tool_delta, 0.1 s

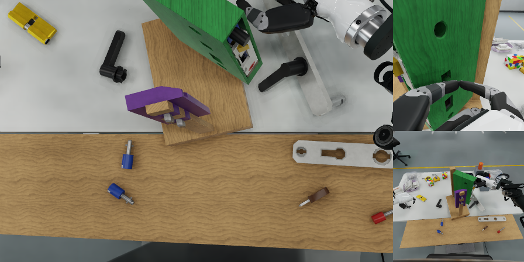R -81 623 223, -96 25 -11, -11 0 99, 0, tips -3 126 200, -4 148 204, -13 120 143, -34 125 144, -52 130 146. L -535 772 169, 8 100 3, 65 -7 76, 22, tips 11 114 205, 12 157 210, 20 119 144, 41 125 145, 59 131 146. Camera 859, -21 97 8, 98 21 0

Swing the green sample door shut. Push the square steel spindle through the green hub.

R500500500500500500500i500500500 L527488512508515507497t500500500i500500500m500500500
